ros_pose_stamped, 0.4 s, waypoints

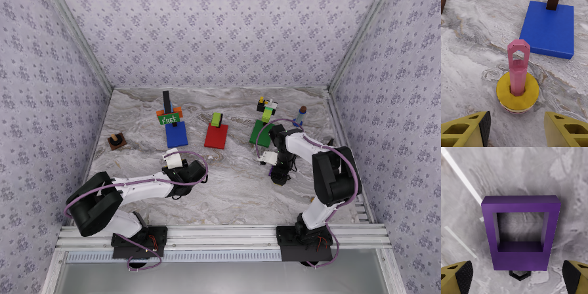R 244 -256 25, -8 -13 -99, 90 -44 -1, 71. L 264 190 73, 74 33 -58, 40 -92 0, 42. Camera -169 -1 957, 50 0 -86, 0 -100 -1
right_pose: {position: {x: 0.2437, y: -0.2561, z: 0.0251}, orientation: {x: 0.846, y: 0.528, z: -0.067, w: 0.035}}
right_gripper: {position: 0.0706}
left_pose: {position: {x: 0.2639, y: 0.1897, z: 0.0732}, orientation: {x: -0.870, y: -0.183, z: -0.448, w: 0.093}}
left_gripper: {position: 0.0425}

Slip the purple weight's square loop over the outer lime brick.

right_pose: {position: {x: 0.2474, y: -0.2546, z: 0.0253}, orientation: {x: 0.847, y: 0.527, z: -0.059, w: 0.037}}
right_gripper: {position: 0.0710}
left_pose: {position: {x: 0.2640, y: 0.1898, z: 0.0732}, orientation: {x: -0.870, y: -0.184, z: -0.449, w: 0.094}}
left_gripper: {position: 0.0423}
